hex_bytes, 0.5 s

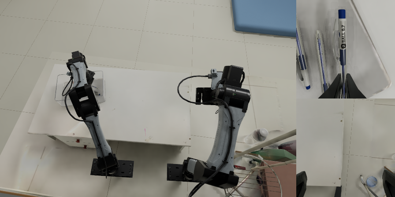R 269 681 366, 2 88 48, 100 -1 -3, 98. L -345 950 590, -5 99 12, 38 -10 92, 7. Camera 1258, 1 89 46, 100 -1 0

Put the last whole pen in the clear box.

8008008008008008000007FD7F97FE800800800FFF
